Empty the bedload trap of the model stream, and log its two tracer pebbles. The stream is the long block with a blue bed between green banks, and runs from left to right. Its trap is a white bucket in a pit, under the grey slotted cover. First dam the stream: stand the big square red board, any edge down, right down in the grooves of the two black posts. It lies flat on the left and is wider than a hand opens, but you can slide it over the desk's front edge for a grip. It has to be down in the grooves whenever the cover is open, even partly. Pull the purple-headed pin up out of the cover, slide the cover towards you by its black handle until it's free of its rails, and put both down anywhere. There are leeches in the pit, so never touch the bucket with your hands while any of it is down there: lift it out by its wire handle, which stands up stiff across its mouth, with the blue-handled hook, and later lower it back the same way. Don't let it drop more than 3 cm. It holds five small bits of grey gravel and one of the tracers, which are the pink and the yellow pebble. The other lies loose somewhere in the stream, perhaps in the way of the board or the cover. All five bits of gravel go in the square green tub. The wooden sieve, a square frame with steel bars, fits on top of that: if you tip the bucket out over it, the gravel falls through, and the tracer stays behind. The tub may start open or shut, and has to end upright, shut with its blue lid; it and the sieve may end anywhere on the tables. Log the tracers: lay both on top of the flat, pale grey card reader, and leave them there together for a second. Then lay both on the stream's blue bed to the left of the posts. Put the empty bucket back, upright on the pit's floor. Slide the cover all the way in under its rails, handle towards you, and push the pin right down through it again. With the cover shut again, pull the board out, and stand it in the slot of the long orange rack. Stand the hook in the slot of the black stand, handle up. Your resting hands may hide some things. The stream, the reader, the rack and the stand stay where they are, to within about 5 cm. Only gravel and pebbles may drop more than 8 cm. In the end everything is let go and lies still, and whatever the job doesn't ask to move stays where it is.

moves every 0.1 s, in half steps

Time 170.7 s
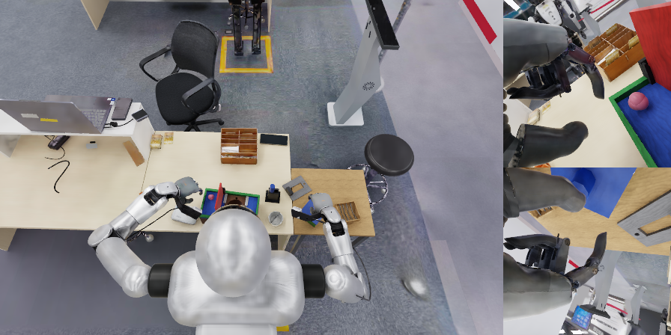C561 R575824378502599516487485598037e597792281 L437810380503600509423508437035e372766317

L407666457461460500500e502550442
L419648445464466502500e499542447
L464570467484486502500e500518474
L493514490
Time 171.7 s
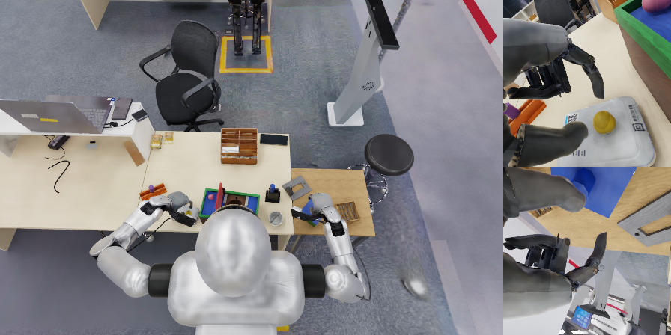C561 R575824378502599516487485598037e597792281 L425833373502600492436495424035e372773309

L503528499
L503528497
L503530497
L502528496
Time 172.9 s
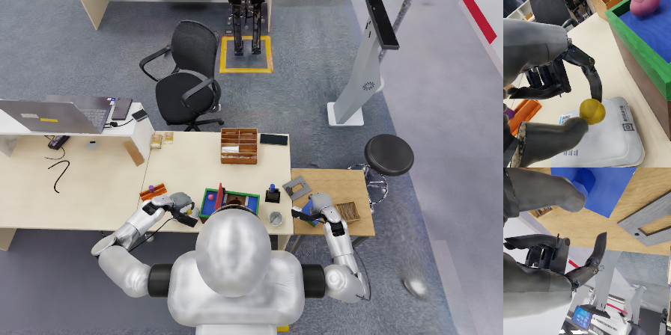C561 R575824378502599516487485598037e597792281 L428831372502600490434494425026e373773310

L551406509503510499490
L560408509503510499490
L561408509503510499490
L538442508503508499490
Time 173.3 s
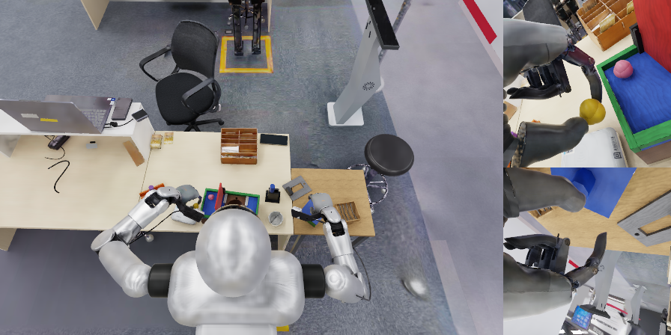C561 R575824378502599516487485598037e597792281 L439814373501600490429494430026e373770315

L514478508
hold
hold
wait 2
L527510503500504500490e516506514
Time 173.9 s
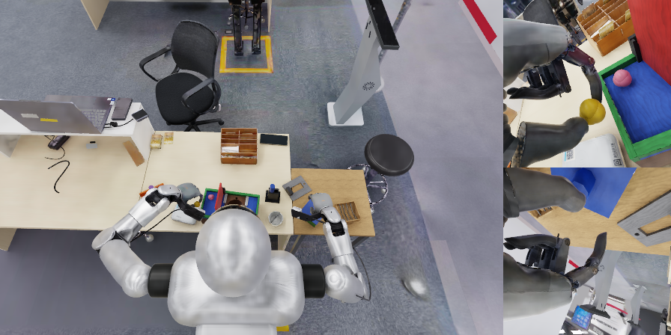C561 R575824378502599516487485598037e597792281 L441813374501600491428494431026e375770317

L578528506500512500490e551516538
L592528505501516498490e560516544
L552512501501510498490e533506523
L512500503
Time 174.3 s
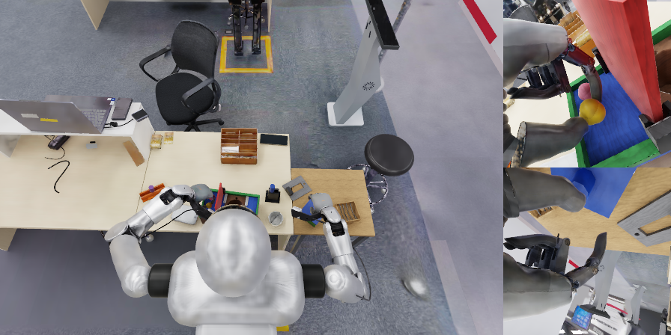C561 R575824378502599516487485598037e597792281 L453817374501600491423495436026e382772322

hold
hold
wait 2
L500508500
L500514500
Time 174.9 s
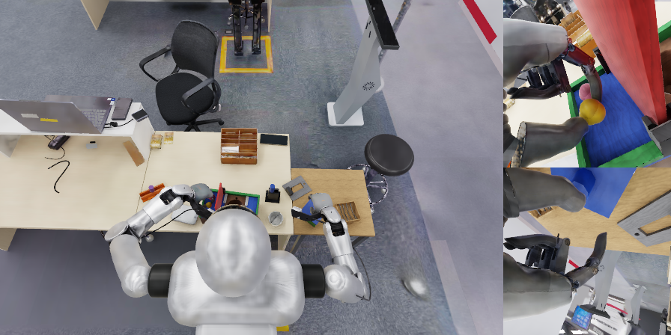C561 R575824378502599516487485598037e597792281 L453818375501600491423495436026e383772322

L501518498
L502520496
L502520496
L500518496
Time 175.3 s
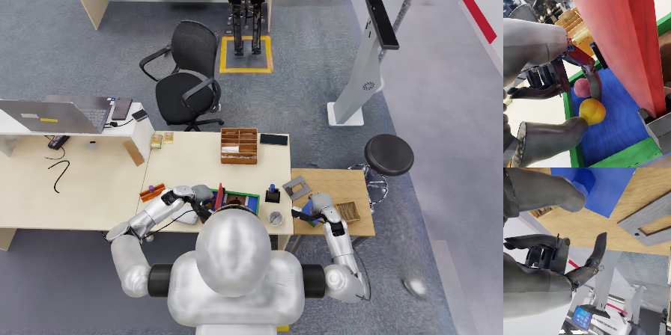C561 R575824378502599516487485598037e597792281 L453821375501600491423495436026e383773322

L499512497500500500519
L501506498500500500519
L501502498500500500512
L499502497
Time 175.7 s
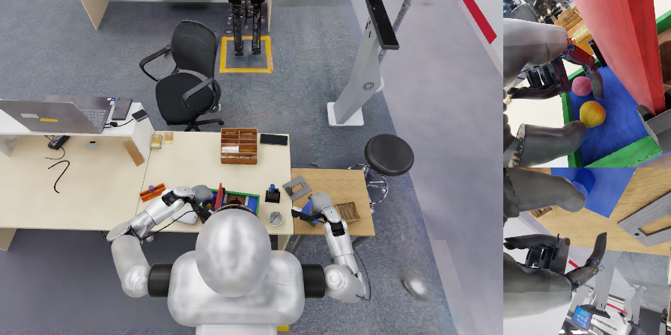C561 R575824378502599516487485598037e597792281 L453822375501600492423495436035e383773322

L499502497
L499504497
hold
L485462500502498501500
L469424502506496501500
L438416512513490499500
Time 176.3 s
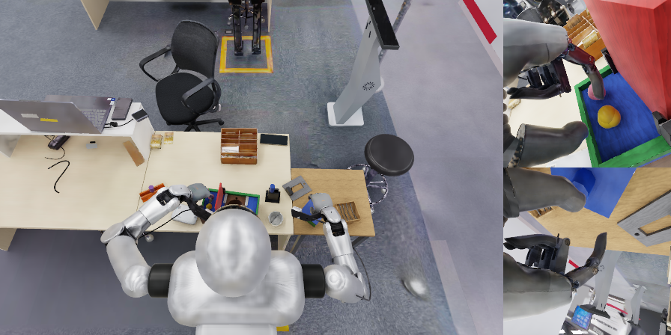C561 R575824378502599516487485598037e597792281 L449813375501600494425497434035e378770320

L414430512517488501500
L402440509516486503500
L405440507517486501500
L405438507517486501500
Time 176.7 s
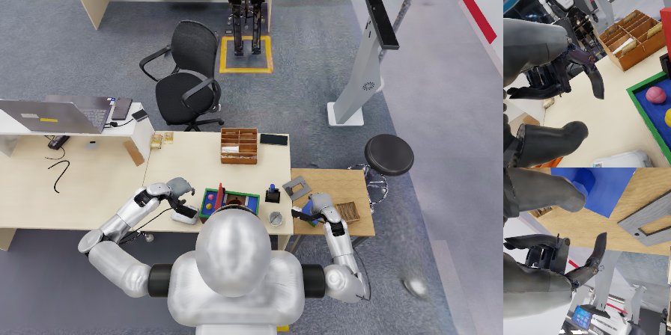C561 R575824378502599516487485598037e597792281 L430799377500600507431505428035e365762312

L403440508515486500500
L444466504509492500500
L482490501
hold
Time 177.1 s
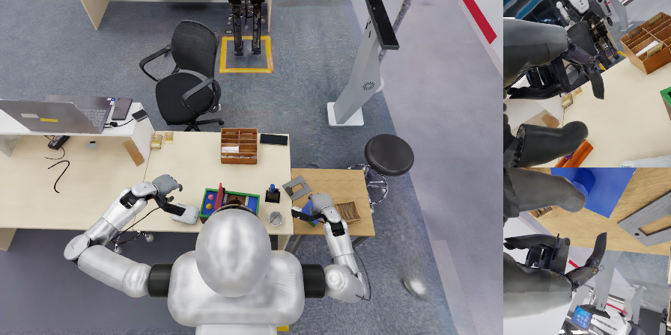C561 R575824378502599516487485598037e597792281 L420793377500599513435509425035e360756306

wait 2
R489500506498496504500e499500508
R457500523498488510500e492502534
R417494545496478518500e483502564
R387480564497470523500e472498593
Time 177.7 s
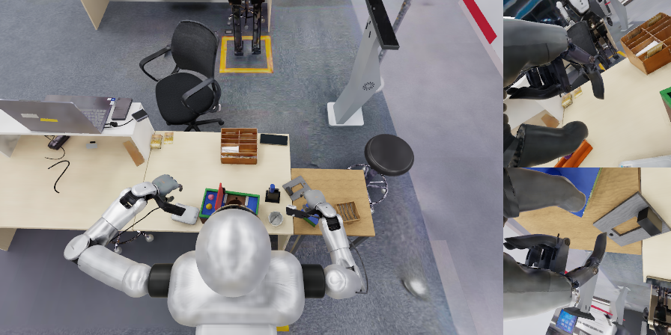C561 R563825383491599511477487596037e595792290 L420793377500599513435509425035e360756306

R374462574498464523500e469488611
R371448575500460520500e468474619
R383438569502462516500e467464615
R401436557501466512500e468458602
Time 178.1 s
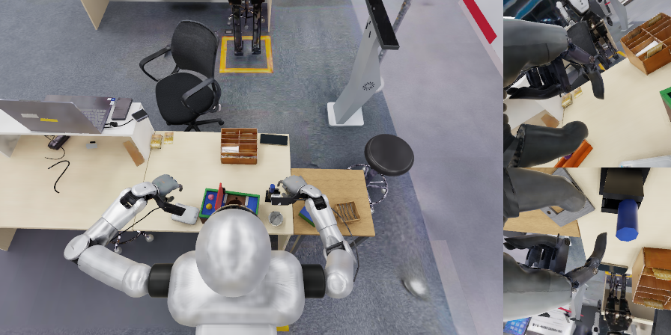C561 R540819393476597505455485588037e589788309 L420793377500599513435509425035e360756306

R428444545502474505500e476460579
R459460530501486503500e485472550
R485480515e493488521
R497494503
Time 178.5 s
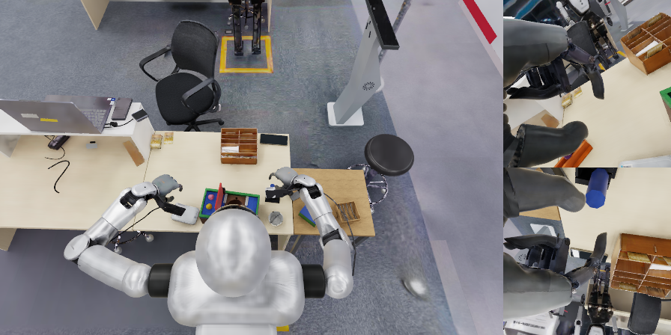C561 R530811399473596502446483582037e586783320 L420793377500599513435509425035e360756306

hold
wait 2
R500512500500496500500
R500524500
R503524503500498500500
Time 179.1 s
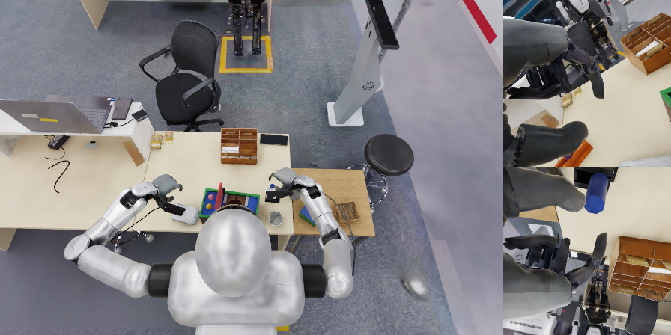C561 R530813399473596501444483581037e585783320 L420793377500599513435509425035e360756306

R499524502
R499526502
R498528499
R498528499e502494505
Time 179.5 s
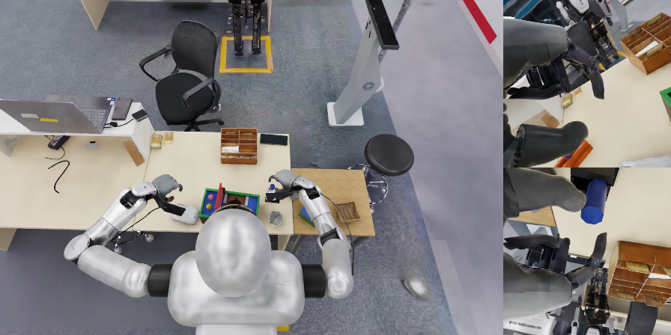C561 R530819399472596501444483581037e584783320 L420793377500599513435509425035e360756306

R499530497e503494508
R507528503
R505516504501500498460
R499504502501498498460
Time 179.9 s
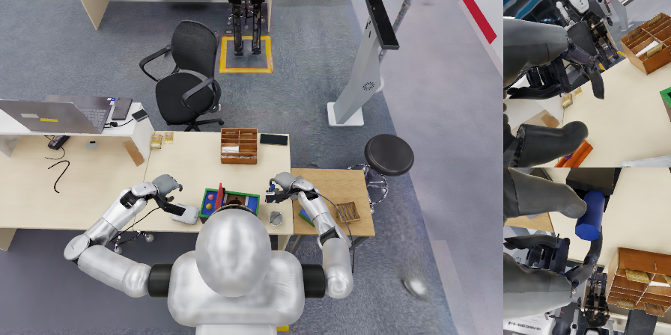C561 R530824399473596501444483581023e584782321 L420793377500599513435509425035e360756306

R499498502500500500481
R500500500500500500481
R500500500500500500481
R500474500
R500446500
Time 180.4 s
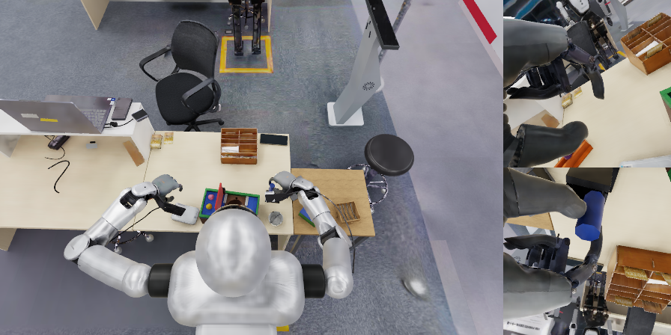C561 R530820399473596501443484581023e585782321 L420793377500599513435509425035e360756306

R504434502
R505436502
R505434502
R503432503
